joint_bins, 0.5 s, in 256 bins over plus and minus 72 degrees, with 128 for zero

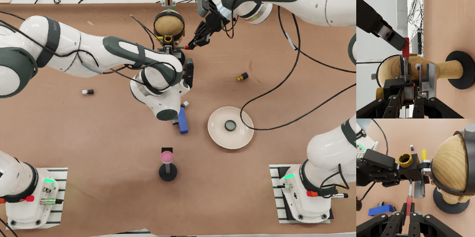R joints -8 21 41 -110 33 132 -75, 501 -93 241, -19 62 -76, 97 -3 -26, 11. L joints -26 32 -40 -115 114 105 -45, 495 0 226, 96 -4 -26, -26 1 -97, 22. Camera -202 -9 1072, 42 -2 -91, -3 -100 1

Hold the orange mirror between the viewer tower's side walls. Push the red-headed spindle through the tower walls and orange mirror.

128 128 128 128 128 128 128 0 128 128 128 128 128 128 128 0
